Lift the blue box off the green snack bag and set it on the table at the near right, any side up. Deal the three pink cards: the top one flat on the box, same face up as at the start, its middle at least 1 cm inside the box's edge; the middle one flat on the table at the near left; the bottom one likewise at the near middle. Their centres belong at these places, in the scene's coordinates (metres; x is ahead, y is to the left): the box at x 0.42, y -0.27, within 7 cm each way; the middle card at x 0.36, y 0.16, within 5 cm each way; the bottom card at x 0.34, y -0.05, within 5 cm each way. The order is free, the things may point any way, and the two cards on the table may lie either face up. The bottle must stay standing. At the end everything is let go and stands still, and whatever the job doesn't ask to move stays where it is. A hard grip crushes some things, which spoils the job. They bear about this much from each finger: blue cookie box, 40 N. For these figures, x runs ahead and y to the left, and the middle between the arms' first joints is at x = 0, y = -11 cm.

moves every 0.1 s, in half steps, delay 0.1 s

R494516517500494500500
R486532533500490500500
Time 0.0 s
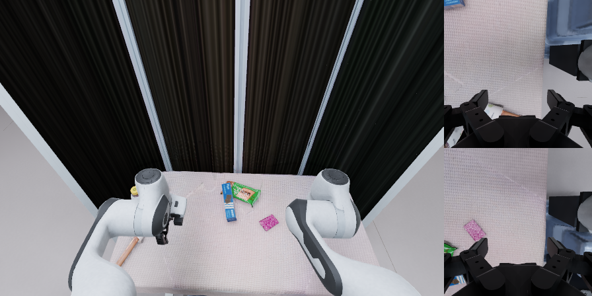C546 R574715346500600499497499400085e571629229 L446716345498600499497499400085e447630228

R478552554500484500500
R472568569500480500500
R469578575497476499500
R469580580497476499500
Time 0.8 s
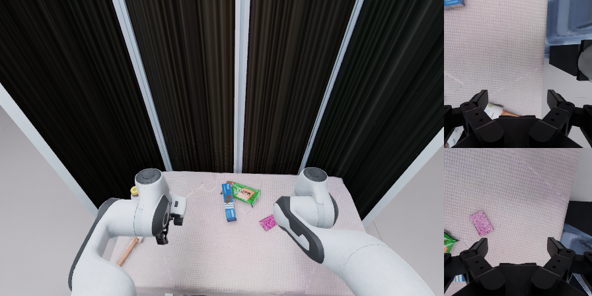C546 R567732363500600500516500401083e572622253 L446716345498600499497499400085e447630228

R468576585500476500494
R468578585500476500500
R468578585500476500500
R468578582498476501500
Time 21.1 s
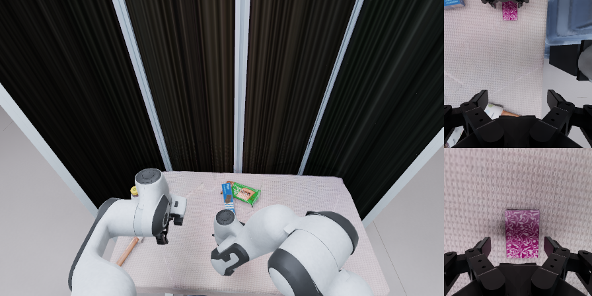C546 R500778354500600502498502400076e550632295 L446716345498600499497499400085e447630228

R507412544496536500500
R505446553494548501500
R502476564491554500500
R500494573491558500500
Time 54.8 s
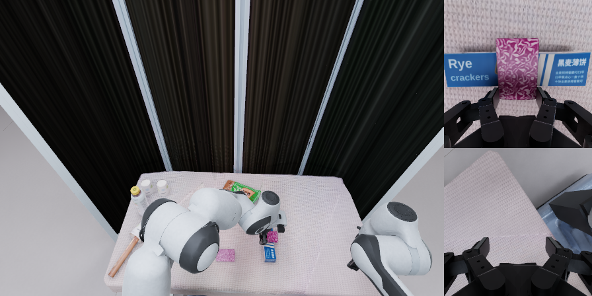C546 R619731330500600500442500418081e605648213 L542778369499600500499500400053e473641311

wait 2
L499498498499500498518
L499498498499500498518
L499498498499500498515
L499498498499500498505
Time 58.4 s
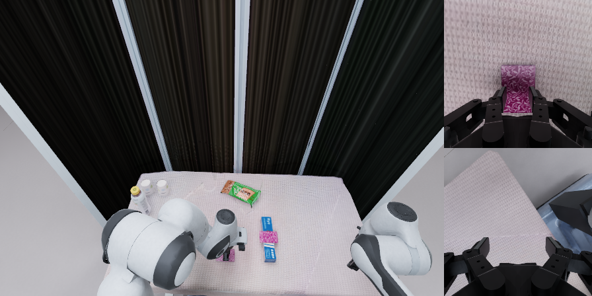C546 R619731330500600500442500418081e605648213 L500784351500600498499498400034e460630298

L499530498
L499526498
L502520499
L504516500
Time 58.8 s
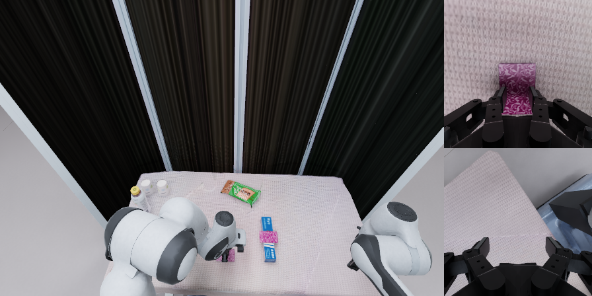C546 R619731330500600500442500418081e605648213 L499786351500600498499498400034e460631301

L505512502
L505510502
L504508500
L503506501
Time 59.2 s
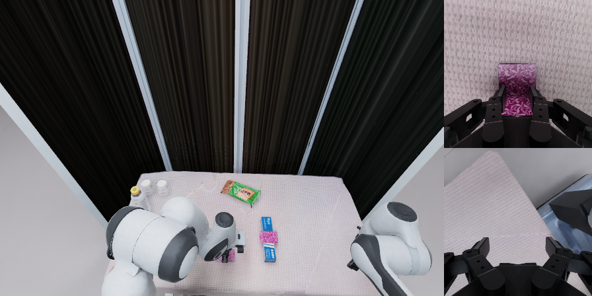C546 R619731330500600500442500418081e605648213 L499787351500600500499500400034e460632301

L502506499
L502506499
L502506499
L473500492
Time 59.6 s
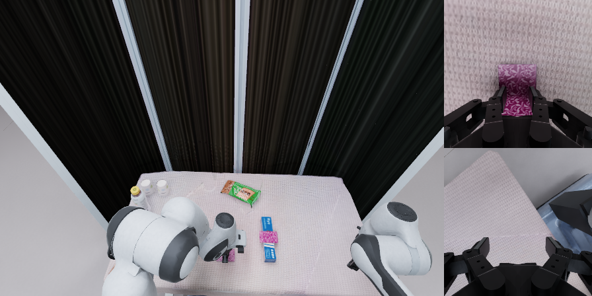C546 R619731330500600500442500418081e605648213 L499787351500600500499500400034e460632301

L444494486
L428490483
L402492482
L389492482
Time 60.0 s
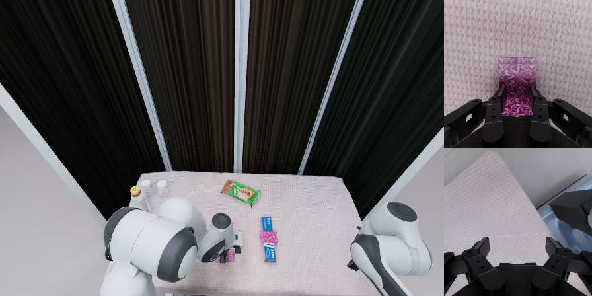C546 R619731330500600500442500418081e605648213 L494787351500600501500501400034e458631301

L394494484
L393494485
L391496486
L401496487
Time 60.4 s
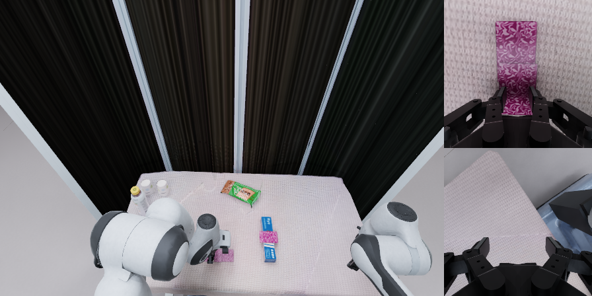C546 R619731330500600500442500418081e605648213 L482787350500600501500501400034e454630299

L398498486
L395498486
L404498488
L400498485
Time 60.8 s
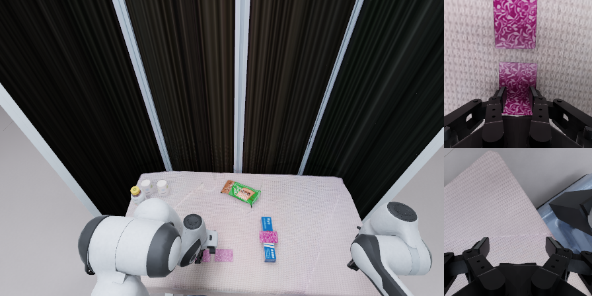C546 R619731330500600500442500418081e605648213 L469788350500600501500501400034e450629298

L398500486
L406500484
L403502484
L401502483
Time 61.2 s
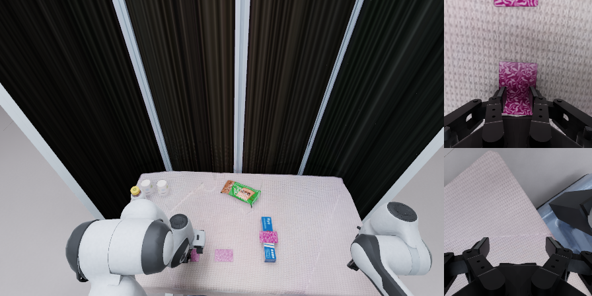C546 R619731330500600500442500418081e605648213 L456788350500600501500501400034e445628297

L408504483
L433504483
L461504483
L484502484
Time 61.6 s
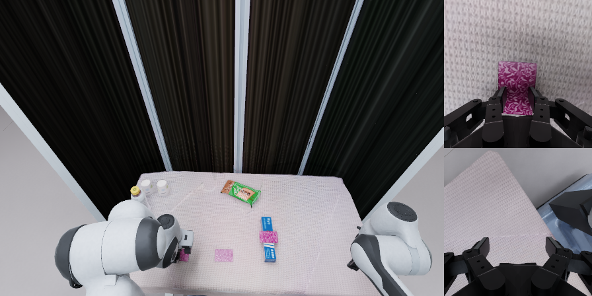C546 R619731330500600500442500418081e605648213 L444788350499600501501501400034e442628297

L493502483
L493488483
L493474483
L493434483
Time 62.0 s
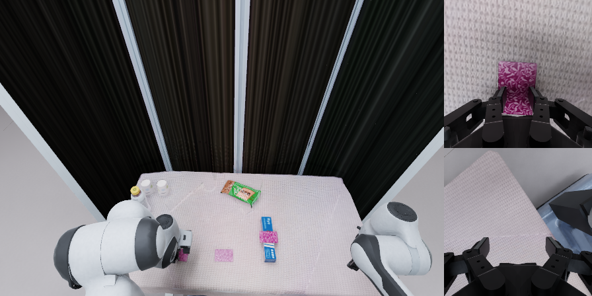C546 R619731330500600500442500418081e605648213 L443787350500600501501501400034e442627294

L491394484
L489356485498504501540
L487330485500506504540
L489364481502506503540
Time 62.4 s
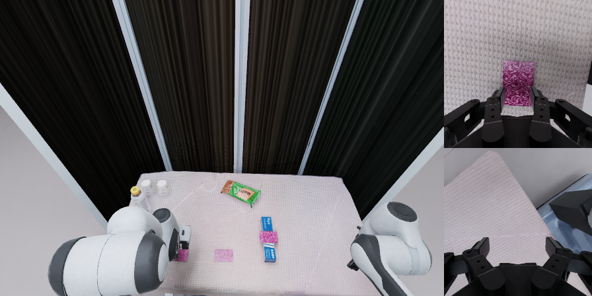C546 R619731330500600500442500418081e605648213 L443777351502600499502499400042e446624284

L494408478502506503539
L501454474500504500529
L504484475497504499519
L506494478496504498510
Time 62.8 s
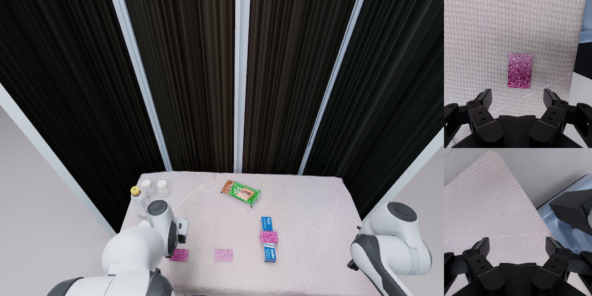C546 R619731330500600500442500418081e605648213 L442764351499600502501502400079e453622266

L506496483496504498500
L504492486
L501490493
L498492497
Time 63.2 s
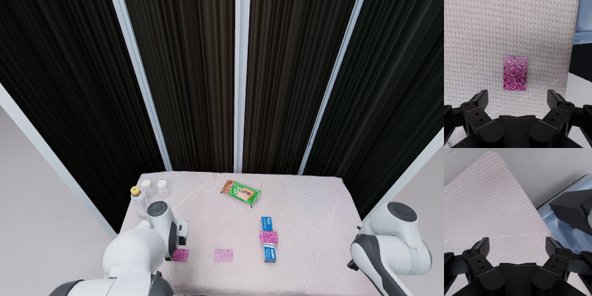C546 R619731330500600500442500418081e605648213 L443764348500600500500500400085e454622265

L495494498
L495498498
hold
hold
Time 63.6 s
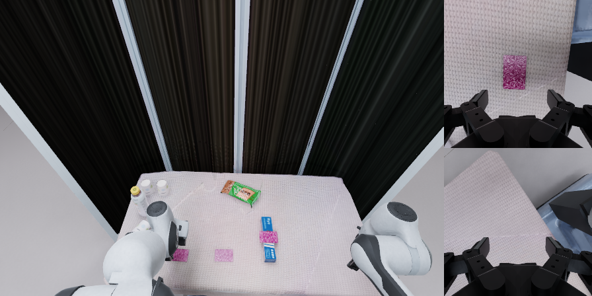C546 R619731330500600500442500418081e605648213 L442763348500600500499500400085e455622263

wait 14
L502500503
L500500504
L500500504
L500500504
L500500504
L500500504
hold
hold
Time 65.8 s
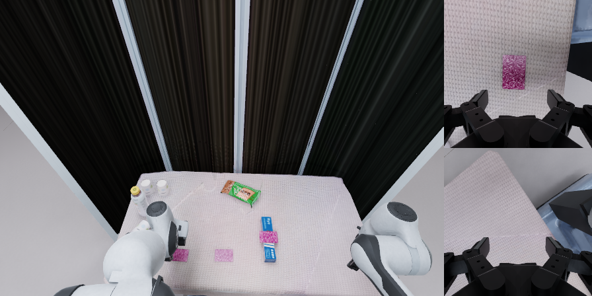C546 R619731330500600500442500418081e605648213 L442763348500600500499500400085e455622263

hold
hold
hold
hold
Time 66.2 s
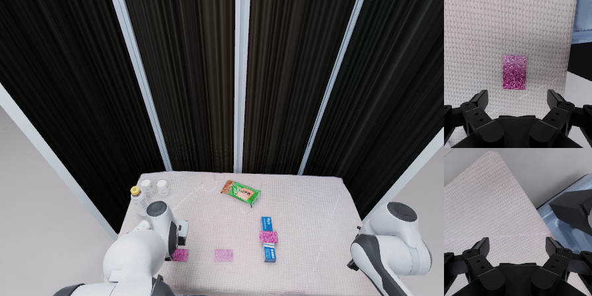C546 R619731330500600500442500418081e605648213 L442763348500600500499500400085e455622264

hold
